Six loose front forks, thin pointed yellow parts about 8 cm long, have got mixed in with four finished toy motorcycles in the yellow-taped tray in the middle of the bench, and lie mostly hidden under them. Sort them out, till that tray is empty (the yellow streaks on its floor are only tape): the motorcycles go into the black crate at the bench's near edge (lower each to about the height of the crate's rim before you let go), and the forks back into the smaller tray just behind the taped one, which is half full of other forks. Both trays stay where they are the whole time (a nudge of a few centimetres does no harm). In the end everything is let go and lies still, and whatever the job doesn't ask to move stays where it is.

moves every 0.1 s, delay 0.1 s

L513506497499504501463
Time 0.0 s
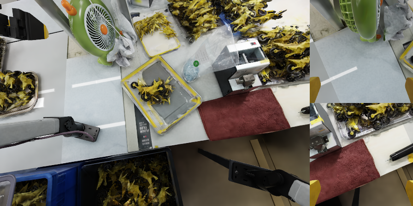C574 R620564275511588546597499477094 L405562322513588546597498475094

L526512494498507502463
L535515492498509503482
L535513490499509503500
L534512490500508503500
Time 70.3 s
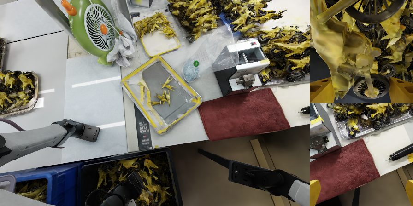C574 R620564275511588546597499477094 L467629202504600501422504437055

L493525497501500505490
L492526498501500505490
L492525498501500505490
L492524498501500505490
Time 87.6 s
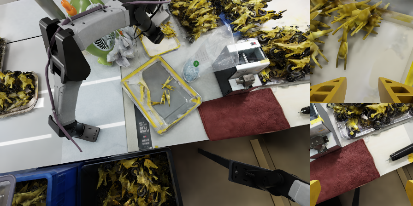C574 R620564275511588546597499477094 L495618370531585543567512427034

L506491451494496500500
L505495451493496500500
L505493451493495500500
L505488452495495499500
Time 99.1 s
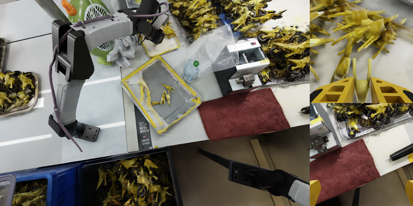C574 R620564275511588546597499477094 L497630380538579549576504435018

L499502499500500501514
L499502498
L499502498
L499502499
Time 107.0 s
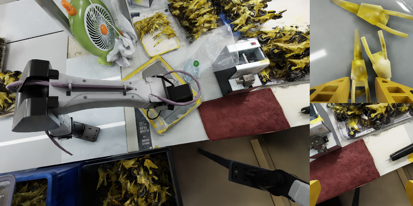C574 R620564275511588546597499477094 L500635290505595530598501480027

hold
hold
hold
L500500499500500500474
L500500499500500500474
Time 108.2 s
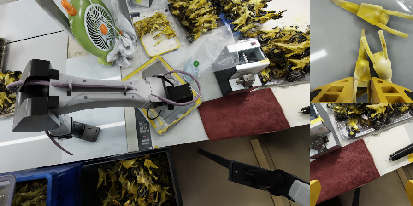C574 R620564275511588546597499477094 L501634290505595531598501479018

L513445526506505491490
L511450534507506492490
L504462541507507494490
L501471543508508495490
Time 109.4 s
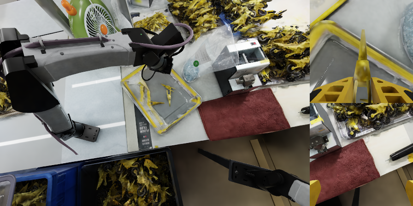C574 R620564275511588546597499477094 L502617328521588542593494465018

L503497541505510498490
L503498540505510498490
L503496541505510498490
L504495541506510498490
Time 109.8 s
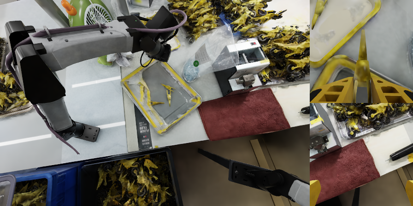C574 R620564275511588546597499477094 L501617344526585545590495457018

L504496541506510497490
L504497541506510497490
L504503540505509498490
L504507539505509498490
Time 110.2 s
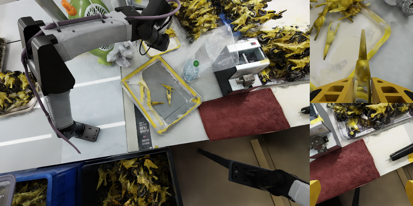C574 R620564275511588546597499477094 L500617359531582548588496452018

L505514533503507498490
L505517525502506498490
L506516519501504498490
L507508511501504498490
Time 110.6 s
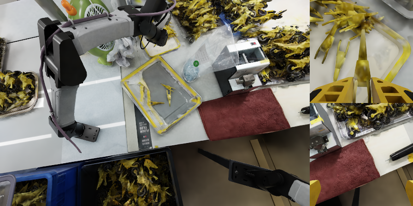C574 R620564275511588546597499477094 L500624369532581548586497448018

L507504509502503498490
L507503509502502497490
L506505510502502497490
L504507508
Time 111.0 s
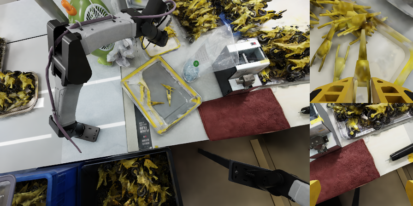C574 R620564275511588546597499477094 L501626371533581548585497447018

L503506507
L504504507
L505503508
L505503508
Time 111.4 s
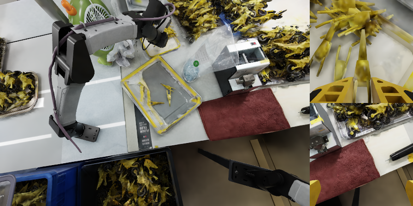C574 R620564275511588546597499477094 L501630372533581548585497447018

L504502506
L504499504
L504497503
L504496503
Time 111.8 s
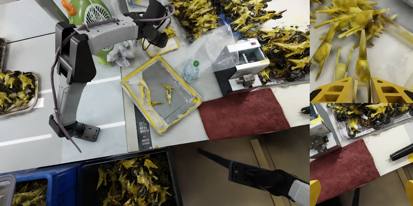C574 R620564275511588546597499477094 L500631373533581548585497447018

L504496503
L503497502
L502498501
L502499501
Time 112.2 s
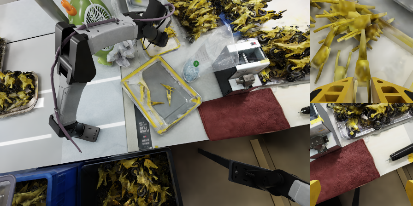C574 R620564275511588546597499477094 L501630374535580548584496446018

hold
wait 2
L500501500500500500519
L500500500500499500519
L500500500500499500515
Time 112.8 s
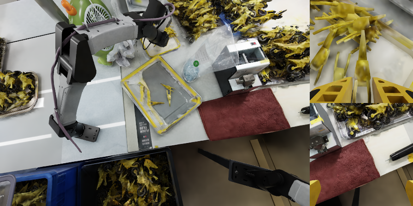C574 R620564275511588546597499477094 L502630374536580549584495446027

hold
hold
hold
L500493497499498500500
L500485494498496500500
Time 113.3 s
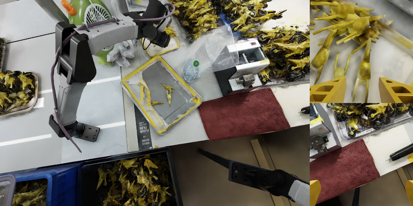C574 R620564275511588546597499477094 L502630374536580549584495446035

L501475487496494501500
L502465483496492500500
L505460478498490499500
L509457470499490498500
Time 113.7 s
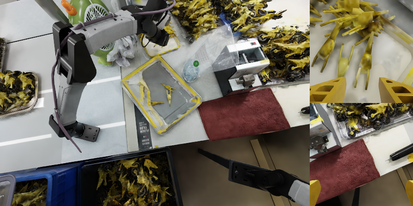C574 R620564275511588546597499477094 L500627371530584545587495451035

L509456463499490498500
L509451461500489496500
L506456460501488496500
L502470456499488498500
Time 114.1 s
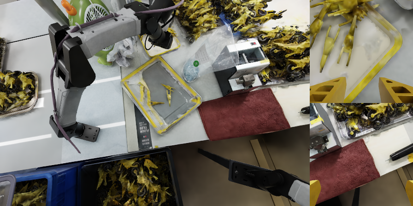C574 R620564275511588546597499477094 L504619360527586544591492459035

L498485453497488500500
L497492452496488501500
L496492452496487501500
L496488453497487500500
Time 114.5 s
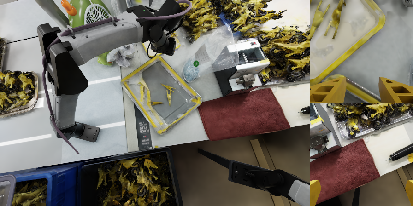C574 R620564275511588546597499477094 L506620346521589541594492468035

L497486454498487500500
L496486454498487500500
L496487454498487500500
L496488454497487500500
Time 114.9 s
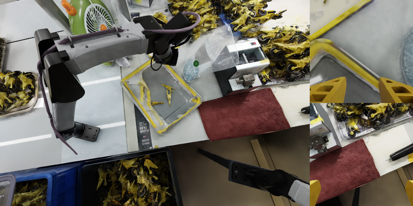C574 R620564275511588546597499477094 L507620332516591538597493477035

L495488455497487499500
L496488455498487499500
L495488455498487499500
L495489455498487499500
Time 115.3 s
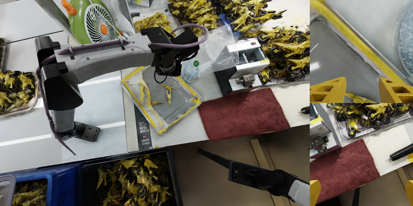C574 R620564275511588546597499477094 L509621318511593535599493487035

L495490455498487500500
L494491456498487500500
L495494460499489499500
L496495466500491498500
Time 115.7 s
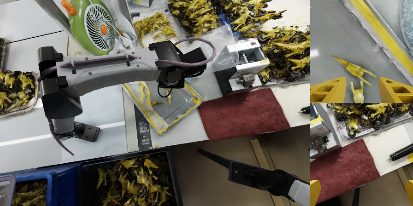C574 R620564275511588546597499477094 L510622304507595531600494497035

L493497471501493500500
L492494481502494500500
L491494484502496500500
L490496486502497501500
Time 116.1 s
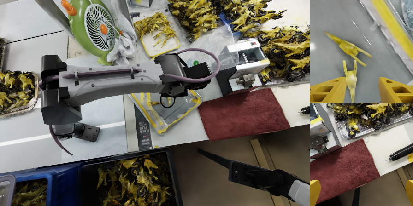C574 R620564275511588546597499477094 L511624298506595531600493502035

L490496486
L493494486
L493495487
L493494488503499499500
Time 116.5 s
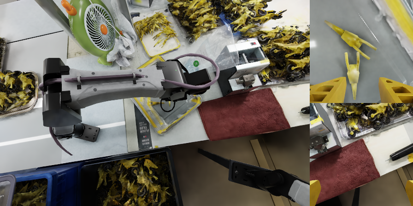C574 R620564275511588546597499477094 L510626294505595530600494503035

L492495489503499499500
L492493489503499500500
L493489492503500499500
L493487494503500499500
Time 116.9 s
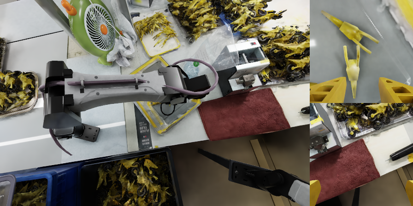C574 R620564275511588546597499477094 L510628292504595530600494503035

L493487496503499499500
L493487496503499499500
L493486496503500499500
L493486496503500499500
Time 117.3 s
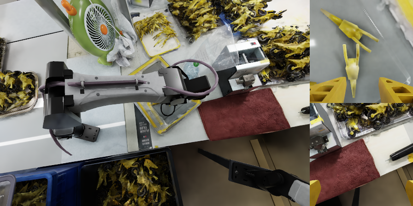C574 R620564275511588546597499477094 L510628292504595531600494504035

L495487497
L496492498
L497499499
L498502500
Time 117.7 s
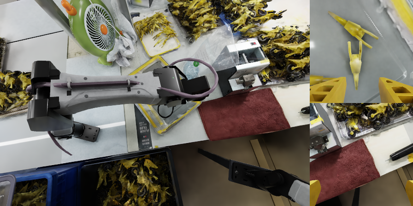C574 R620564275511588546597499477094 L509624291506594533600492503035

L499502500
L499502499
L499502499
hold
hold
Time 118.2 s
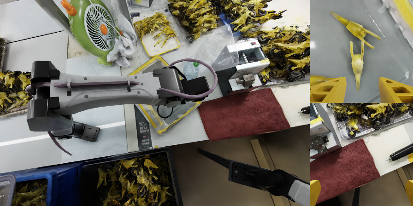C574 R620564275511588546597499477094 L509625291506594533600493504035

hold
L499510502499499503500
L499517504499499504500
L499522506499498505500
L498526507499498506500
L498526508499498506500
L500522507499498505500
L501518507499498504500
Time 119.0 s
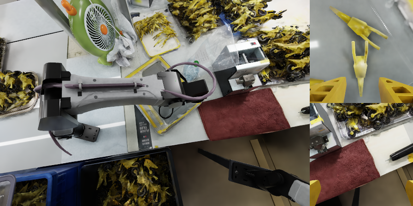C574 R620564275511588546597499477094 L508630291501595532600497504035

L502517509499498503500
L502515510499498502500
L502515510499498502500
L502514510499498502500
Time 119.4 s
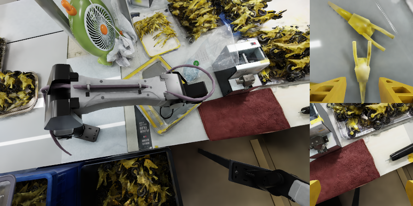C574 R620564275511588546597499477094 L507632291499595532600500504035

L502513509499498502500
L503511509
L503509509
L503508509
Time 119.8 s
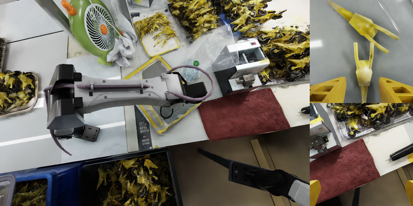C574 R620564275511588546597499477094 L507634291498595531600501504035

L503508509
L503508509
L502507507
L501505503
L502501500
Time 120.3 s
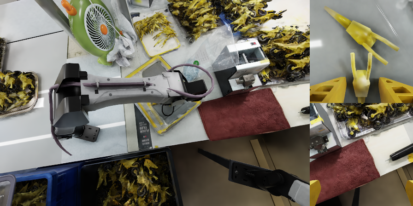C574 R620564275511588546597499477094 L507636294497595531600501506035

hold
hold
hold
L499502499
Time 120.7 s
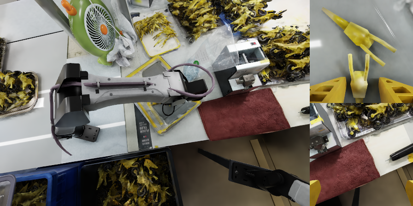C574 R620564275511588546597499477094 L508635294498595531600501506035

L500501499500500501465
L499501499500500501465
L500501499500500500485
L499500499500500500485
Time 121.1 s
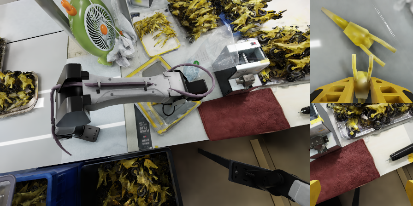C574 R620564275511588546597499477094 L508636294497595531600501506016

L499501499500500500485
L502487500501500497490
L506473502502500493490
L508460507503503493490
L509448513504506493490
L509442524506508492490
L507443534507509491490
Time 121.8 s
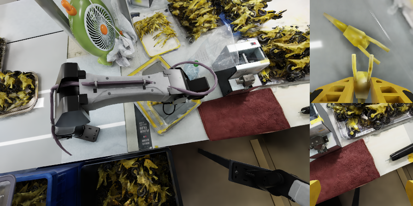C574 R620564275511588546597499477094 L509631295499595532600500504016

L499454542508510493490
L495463545508510495490
L492471546509511496490
L489476544509512497490
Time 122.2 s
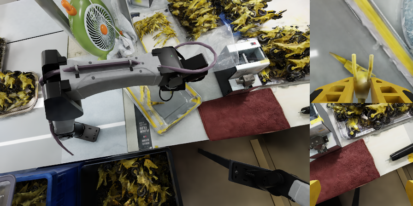C574 R620564275511588546597499477094 L510622310508593536600493497016

L485480543508512499490
L483482542508512500490
L484482541508512500490
L485482540507513499490
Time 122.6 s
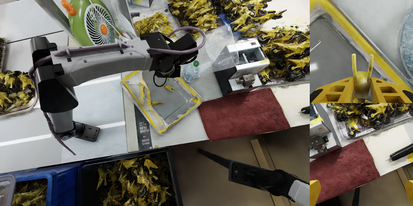C574 R620564275511588546597499477094 L506621324512590541599492488016

L486481539507513499490
L486481538507513499490
L486482537507513499490
L487482536506513498490
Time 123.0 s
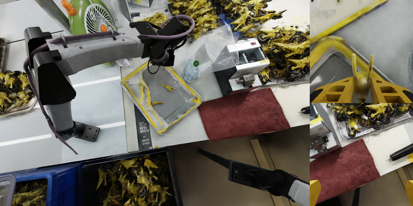C574 R620564275511588546597499477094 L502621339517588545597492479016

L487483536506513498490
L488484537506513498490
L489485537506513499490
L491487537506513499490
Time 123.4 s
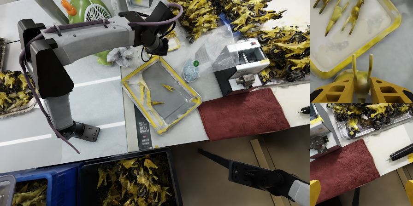C574 R620564275511588546597499477094 L497619352522585547595492470016

L495487540507514498490
L496491542507514498490
L496499540506514499490
L496504539506513499490
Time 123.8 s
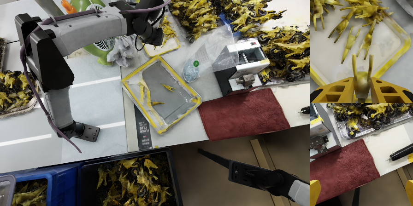C574 R620564275511588546597499477094 L493617364527582550592492462016

L498509535505511499490
L500511528503508499490
L501509522502506499490
L504503515502505498490
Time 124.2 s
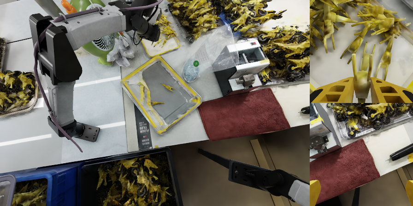C574 R620564275511588546597499477094 L491623374530582550590494456016

L504500513503504498490
L504499512503503497490
L503501512503503498490
L501502511502503498490
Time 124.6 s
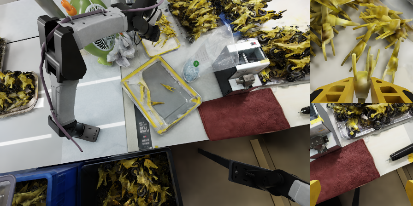C574 R620564275511588546597499477094 L491626377531581549589494455016

L501502511502502498490
L502500511502502498490
L503499511503502498490
L503499511503502498490
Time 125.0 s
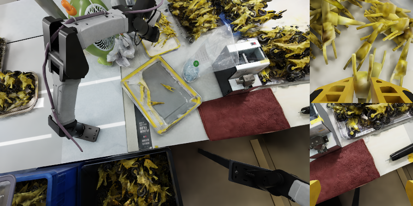C574 R620564275511588546597499477094 L490628379531582549589494455016

L503498509503502498490
L502496507502502498490
L503494506502502498490
L503493506502502498490
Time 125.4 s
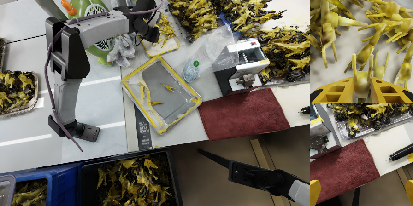C574 R620564275511588546597499477094 L490630380531581549589494455016

L503494506502502498490
L502495505502502498490
L501496504
L501497502
